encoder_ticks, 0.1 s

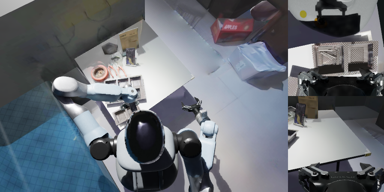R joints -110 77 73 136 17 -31 -38, 308 -337 150, 81 19 -56, 26 -97 4, 104. L joints 132 58 -86 -124 -5 16 66, 278 108 99, -4 10 -99, -31 94 11, 104. Camera -2 -2 1281, 30 -1 -95, -6 -100 -1
801,2927,2875,3600,2240,1692,1613,104,3544,2708,1070,635,1993,2231,2804,104

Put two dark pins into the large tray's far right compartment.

801,2927,2875,3600,2240,1692,1613,104,3548,2729,1068,640,1993,2224,2807,104
